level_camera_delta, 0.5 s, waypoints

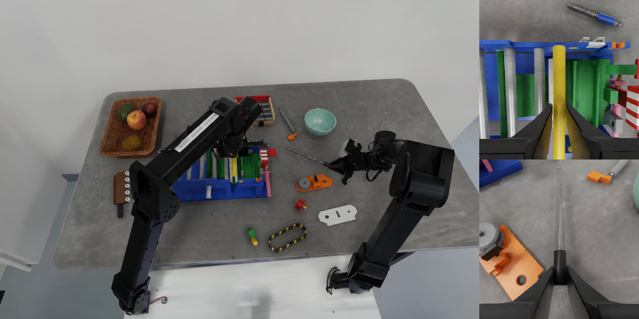R 316 827 537, -59 73 34, 52 2 86, 14. L -29 706 502, -2 97 25, 100 1 5, 13. Camera 865, -1 82 57, 100 1 0

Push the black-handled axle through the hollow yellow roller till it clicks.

R500497502501500500486 L500508501500500500487
